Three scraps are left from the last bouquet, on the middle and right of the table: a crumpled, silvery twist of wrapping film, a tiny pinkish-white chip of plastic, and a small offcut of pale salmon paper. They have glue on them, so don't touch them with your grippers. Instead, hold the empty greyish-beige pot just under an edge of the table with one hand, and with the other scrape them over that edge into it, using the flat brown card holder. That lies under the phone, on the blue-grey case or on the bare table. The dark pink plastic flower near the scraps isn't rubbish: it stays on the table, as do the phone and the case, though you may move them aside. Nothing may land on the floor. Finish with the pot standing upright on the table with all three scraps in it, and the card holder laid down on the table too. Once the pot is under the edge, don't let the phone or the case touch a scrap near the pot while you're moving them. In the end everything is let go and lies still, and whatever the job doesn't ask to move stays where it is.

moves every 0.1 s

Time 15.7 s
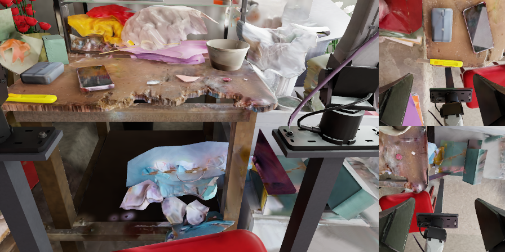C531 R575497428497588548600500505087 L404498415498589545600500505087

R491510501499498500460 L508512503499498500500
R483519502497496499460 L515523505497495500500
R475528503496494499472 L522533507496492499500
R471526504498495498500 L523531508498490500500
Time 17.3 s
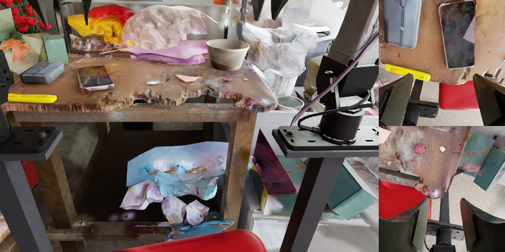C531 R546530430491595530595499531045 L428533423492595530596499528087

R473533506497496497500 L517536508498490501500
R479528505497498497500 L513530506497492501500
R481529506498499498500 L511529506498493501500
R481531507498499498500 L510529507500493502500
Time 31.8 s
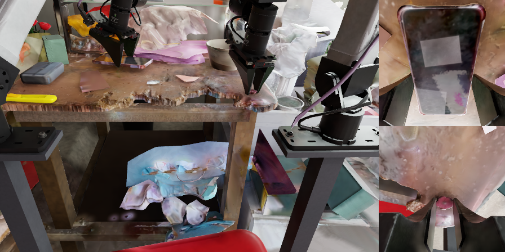C531 R542572413495598521593497535024 L449566458472596505525503597081

R501500504 L501510502
R500500504 L501510501
R501500504 L501510501
R501500504 L501508500
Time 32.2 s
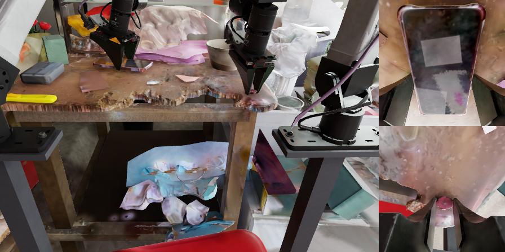C531 R542572413495598521593497535024 L449569459472596505525502597081

R501500504 L501505501
R501500504 L501504501
R501500504 L501504500
R501500504 L500504499
R501500504 L500503499
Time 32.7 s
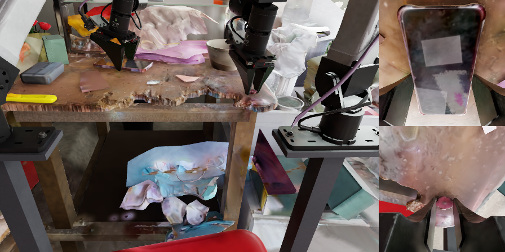C531 R542572413495598521593497535024 L449569459472596506525501597081

R501500504 L500503499
R501500504 L500503499
R501500504 L500503499
R501500504 L500502499
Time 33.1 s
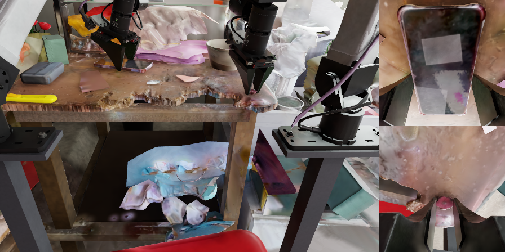C531 R542572413495598521593497535024 L449569459471596506525501597081

R501500504 L500502499
R501500504 L500502499
R501500504 L500502499
R501500504 L500502499
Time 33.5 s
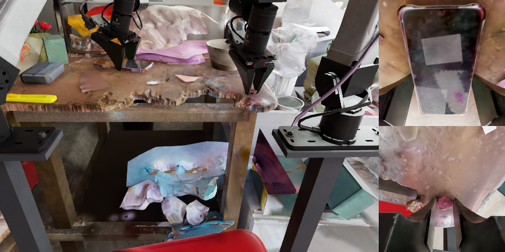C531 R542572413495598521593497535024 L449569459471596506525501597081

R501500504 L500502498
R501500504 L500502498
R501500504502501501517 L500502498499500500514
R501500504502501501517 L500502498499500500507
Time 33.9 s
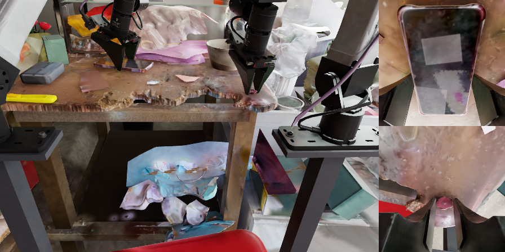C531 R542572413495597522593497535031 L449569459471596506525501597084

R500500504502501501515 L500502498499500500506
L500502499
L500502499
L500502499
L500502499
R500486501 L500488499
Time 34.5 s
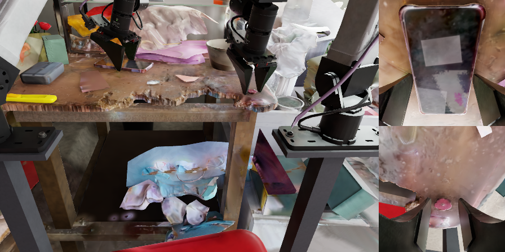C531 R542572414495597523593496535039 L449569459471596506525502597086

R500472501 L500474499
R498453500 L498455498500501500500
R495435501 L497436496502501499500
R481429499504501503540 L487426487506505496474
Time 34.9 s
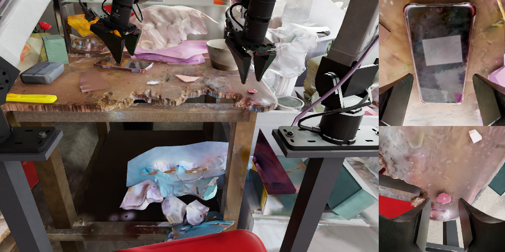C531 R540563417494597525593497535047 L450562460471596505525502597082

R469432493504500503540 L476423477509509493474
R477454486501501501532 L478436478508509493484
R478469487501502500509 L479440489514510490500
R478480489502504499505 L481452495517511488500
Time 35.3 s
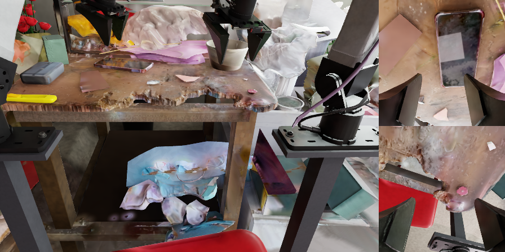C531 R529552415489596527592500539086 L443549451474596509531500595061

R467481493504503500500 L479462487516514488500
R472482497505503500500 L485461497516512488500
R473482501506505501500 L486457501520513487500
R471482504507505501500 L486457500521514487500
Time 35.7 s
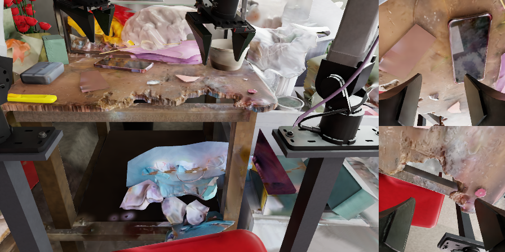C531 R518552412489596527591499542086 L436545445482597516539492592061

R461481505509504502500 L481459491520515487500
R468481506508504503500 L486459498519513489500
R468481507509504504500 L487458498520514489500
R466479509509505504500 L487459496521515488500
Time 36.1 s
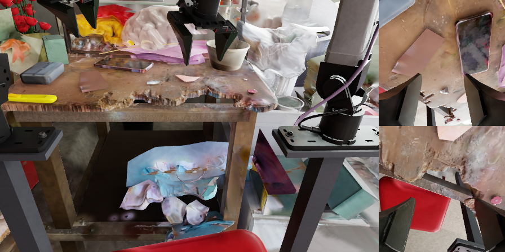C531 R507552412487594530590498543086 L429540439492597524545482587061

R457479508510503504500 L482459489521516488500
R465480508509503504500 L486459494520513490500
R466480508509504504500 L488458495521515490500
R465479508510504504500 L488460493522516490500
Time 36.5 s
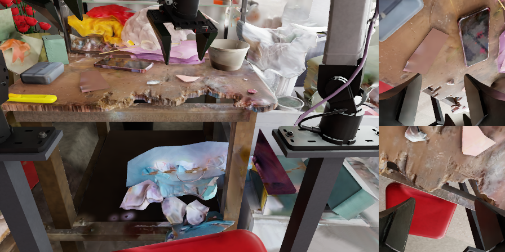C531 R495551412485593534590498544086 L422534434503595532549471582061

R456478508511503505500 L482460487522517489500
R466480507509503504500 L487461492521515491500
R466479508509504504500 L490460492522516492500
R465478509509504504500 L490461489522518492500
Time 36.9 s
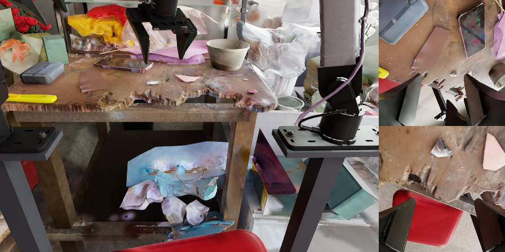C531 R483551412482590539589498546086 L415529430514591539552460575061

R457478508510503505500 L485460484523518491500
R468480505508503504500 L488462486522516493500
R469482505508503503500 L492463483521517493500
R466482507509504503500 L493463479520518492500
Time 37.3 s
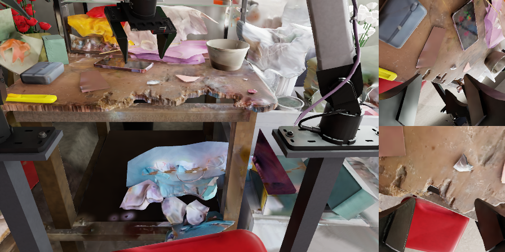C531 R470551412479588543588498547086 L407524426525584548554447565061

R458482508509503504500 L489460476521519492500
R470483505508503503500 L493462481520516494500
R473488505507503502500 L497460486521516496500
R472491507507504502500 L498462488520516496500
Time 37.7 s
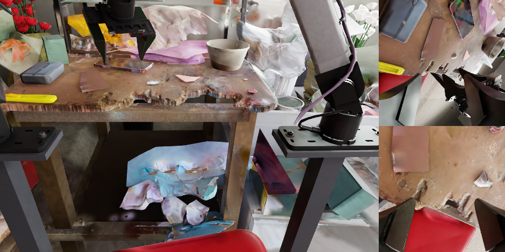C531 R458552413476585546588499548086 L402520419536578551555438556061

R466494508507504502500 L495464488520514495500
R469500506505503501500 L497469491517511497500
R476501505504503500500 L504473494515509499500
R482499505504504500500 L508475498514507500500
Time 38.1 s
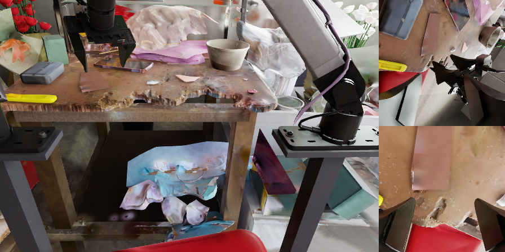C531 R446558414474584548587499549086 L399517416542574553556433549061

R487495506504504500500 L507476500513505501500
R492491504504504500500 L505476501512504501500
R494489503504504500500 L505477501512503501500
R496489504504504500500 L504479501511502501500
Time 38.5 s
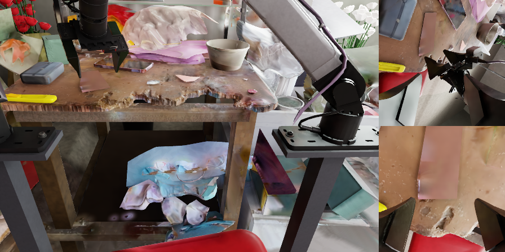C531 R442562414474584549587499549086 L400515416544571555557430544061

R496489504503504500500 L504483500508502501500
R497490504503504500500 L503488500506501501500
R497490503503504500500 L501494501503500501500
R498490503503503499500
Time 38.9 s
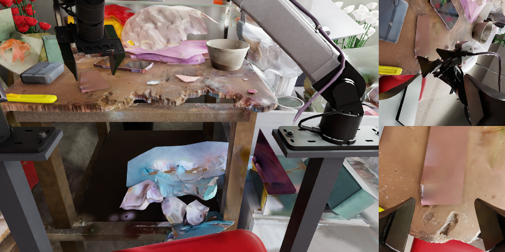C531 R440564415474583549588499548086 L401511416545567559558428538061

R497490503503503499500
R499488502503503499500 L499502500
R502486502503503499500 L499502500
R504484502503503499500 L499502501
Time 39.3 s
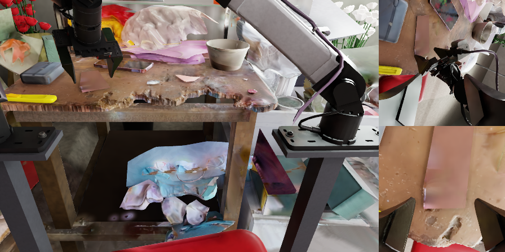C531 R438566415474584548587499549086 L401511416545567559558428538061

R504482502503503500500 L499502500
R503482502504503500500 L499502501
R504483502503503500500 L499502500
R502483502503503500500 L499502500
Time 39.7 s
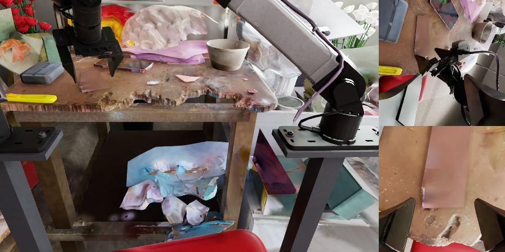C531 R439565415476583550588497548086 L401511416545567559558428538061

R501485502502502501500 L499502500
R501489502 L500502499
R503496500 L499502499
R502497500 L499502500
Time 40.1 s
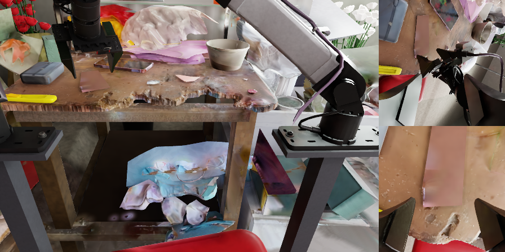C531 R439562416476582551589497546086 L401511416544567559558428538061

R501496499 L499502500
R501496500 L499502500
R501496499 L499502500
R501497499 L499502499
R501497500 L499502499
R500496500 L500502500
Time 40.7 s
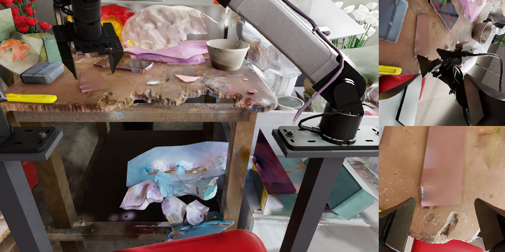C531 R440563415477583551589496546086 L401511416544568559558428539061

R498495500
R498496500
R498498500
hold
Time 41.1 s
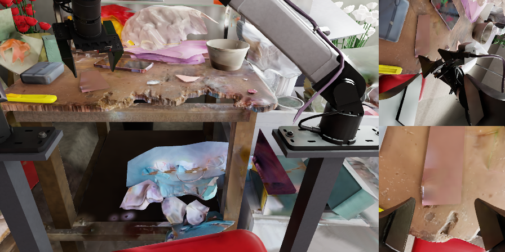C531 R439562415477582551589496546086 L401511416544568559558429539061

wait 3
R495508502
R493514503
R491518504
R491523505
R492526504
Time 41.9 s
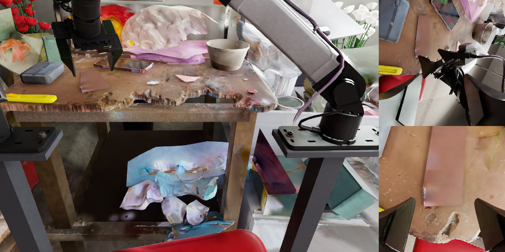C531 R438561416475582552589498546086 L401511416544568559558429539061

R493530504
R496532503
R498536502499500497500
R500540501499500496500
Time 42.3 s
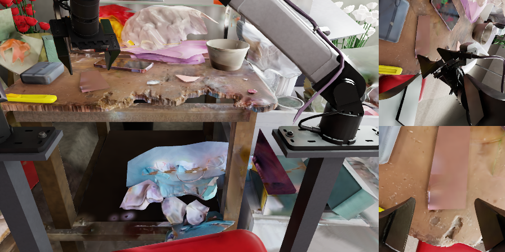C531 R436561416473580553589500546086 L401511416544568559558429539061

R501542501498500495500
R502542501498500495500
R501539501499500496500
R502537501499500496500
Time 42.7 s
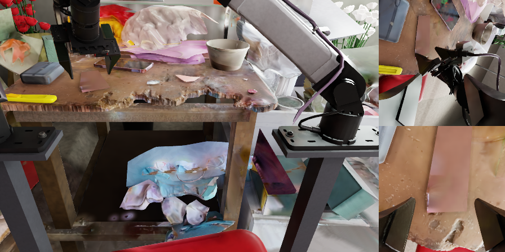C531 R437564416473581553589500546086 L401511416544568559558429539061

R502534501499500496500
R501529501499500496500
R501528501499500496500
R502528501499500496500
